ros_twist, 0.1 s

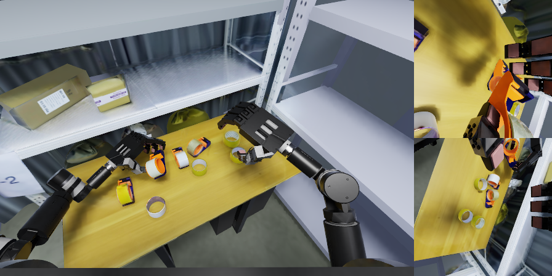R 583 -130 372, -1 91 -42, 100 -1 -5, 95, tips -33 88 164, 16 190 211, 12 214 185, 12 233 155. L 662 247 156, -8 -99 -13, -96 4 27, 55, tips -32 -95 157, 5 -182 188, -27 -182 147, -35 -183 108. Base. Camera 113 -3 932, 67 -1 -75, 0 -100 1

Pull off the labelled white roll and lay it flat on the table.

right_twist: {linear: {x: 0.002, y: 0.004, z: 0.000}, angular: {x: 0.00, y: 0.00, z: 0.00}}
right_gripper: {position: 0.095}
right_thumb: {thumb_x: 0.000, thumb_y: 0.000, thumb_z: 0.000}
right_index: {index_x: 0.000, index_y: 0.000, index_z: 0.000}
right_middle: {middle_x: 0.000, middle_y: 0.000, middle_z: 0.000}
right_ring: {ring_x: 0.000, ring_y: 0.000, ring_z: 0.000}
left_twist: {linear: {x: -0.013, y: -0.234, z: 0.060}, angular: {x: -0.26, y: 0.22, z: -0.07}}
left_gripper: {position: 0.053}
left_thumb: {thumb_x: 0.000, thumb_y: 0.000, thumb_z: 0.000}
left_index: {index_x: 0.000, index_y: 0.000, index_z: 0.000}
left_middle: {middle_x: 0.000, middle_y: 0.000, middle_z: 0.000}
left_ring: {ring_x: 0.000, ring_y: 0.000, ring_z: 0.000}
cmd_vel: {linear: {x: -0.002, y: 0.004}, angular: {z: 0.01}}
